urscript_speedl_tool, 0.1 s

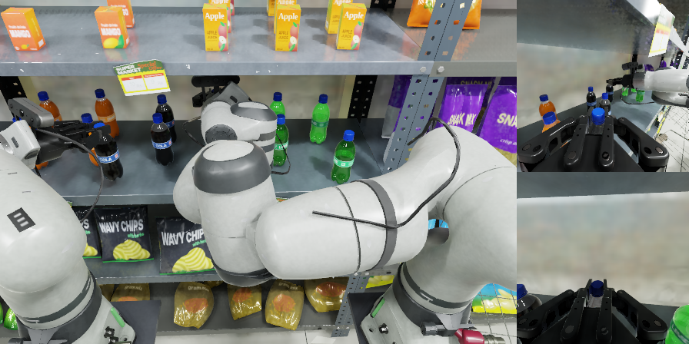R -120 525 997, -13 18 98, 99 0 13, 26. L -374 497 751, 62 18 77, 78 0 -63, 27. Camera 690, 1 64 77, 100 -2 0

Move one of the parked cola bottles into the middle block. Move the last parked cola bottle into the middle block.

speedl(in_tool([-0.034, -0.009, 0.003, 0.04, -0.01, 0.00]), a=5) # right
rq_move(255) # right
speedl(in_tool([0.002, 0.004, -0.006, 0.00, 0.00, 0.00]), a=5) # left
rq_move(254) # left
